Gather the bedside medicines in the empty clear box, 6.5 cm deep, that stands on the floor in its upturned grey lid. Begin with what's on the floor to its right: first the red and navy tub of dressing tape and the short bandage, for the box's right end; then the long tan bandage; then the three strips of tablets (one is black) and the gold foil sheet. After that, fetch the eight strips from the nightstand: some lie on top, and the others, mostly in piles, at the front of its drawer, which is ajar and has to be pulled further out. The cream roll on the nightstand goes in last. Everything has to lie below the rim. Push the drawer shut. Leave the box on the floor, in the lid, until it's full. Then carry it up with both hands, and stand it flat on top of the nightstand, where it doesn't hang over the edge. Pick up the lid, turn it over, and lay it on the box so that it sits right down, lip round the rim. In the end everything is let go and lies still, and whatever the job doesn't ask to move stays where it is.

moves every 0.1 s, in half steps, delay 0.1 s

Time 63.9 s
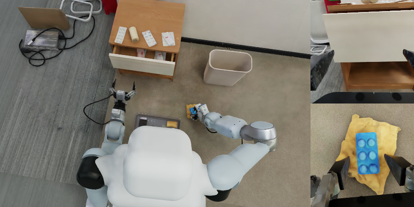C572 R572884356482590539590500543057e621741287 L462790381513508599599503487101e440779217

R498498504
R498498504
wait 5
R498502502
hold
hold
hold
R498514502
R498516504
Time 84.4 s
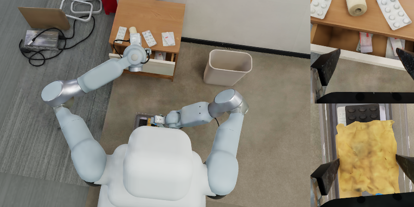C572 R504871330467594511515493599086e587730322 L483765410497583556600499508083e406720330

R502518500500500500514 L536494550498480502487
R502510498500500500507e511518489 L535498546498480500492
R500504498500500500505e515514488 L535500546498480500500e570458534
R500502496 L533498547498480502500e576454532
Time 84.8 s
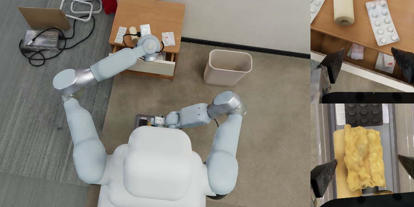C572 R504874330468594512515493599094e588732321 L492764419489584553598499521071e419711338

R510474499500504504500 L525498544498482502500
R526446497501508506500 L516504536498484500500
R530430501503510508500 L511508531498486500500
R516448498503506506500 L508506521500492500500e529460509
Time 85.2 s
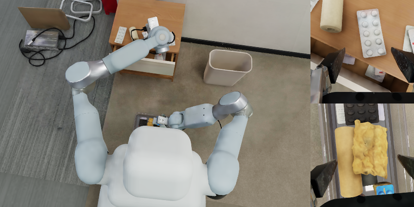C572 R509866330466593514519492598094e595728318 L497765426484585551595500531071e430706342

R516448500501510510500 L502514518e515458504
R525440503502516514500 L487516526
R535432510504520514500 L490530521
R519448504503512512500 L495524513
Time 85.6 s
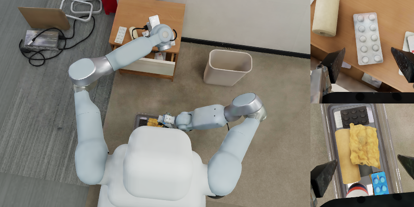C572 R513856331461590518528493596094e605722314 L497768429483584551595499532071e432702343

R517448504503512512500 L498514504e506484501
R527440505506516513500 L500504502e506476501
R533434506506520513500 L496494504
R522452502503514510500 L498496502
